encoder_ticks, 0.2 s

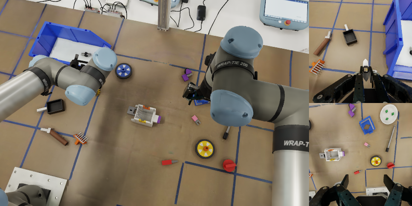R joints 89 -87 88 -84 -89 3, 483 -238 325, -14 1 -99, -7 -100 0, 87. L joints -102 -110 -100 -69 118 -111, 529 248 140, -5 48 -87, 99 11 0, 18. Camera 256 -122 972, 30 7 -95, 22 -98 0
3064,1062,3052,1089,1034,2087,87,883,793,905,1262,3391,788,18

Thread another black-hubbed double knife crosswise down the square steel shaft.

3064,1062,3052,1089,1034,2087,87,888,758,1023,1133,3380,691,0
